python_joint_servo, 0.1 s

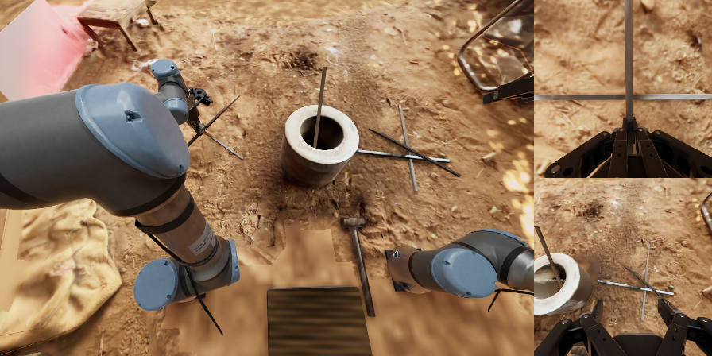R joints -71 -54 -111 -76 82 16, 382 -451 428, 49 2 -87, 1 -100 -2, 87. L joints -75 -111 -106 -52 89 53, 588 409 61, 2 -2 -100, -62 -78 0, 10. Camera 49 124 749, 40 -2 -91, -3 -100 1
right.servo_j([-1.246, -0.945, -1.935, -1.332, 1.435, 0.274])
right.gripper.move(0.087)
left.servo_j([-1.315, -1.943, -1.844, -0.915, 1.551, 0.924])
left.gripper.move(0.010)

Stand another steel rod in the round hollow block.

left.servo_j([-1.364, -1.784, -1.807, -1.026, 1.475, 0.795])
left.gripper.move(0.000)
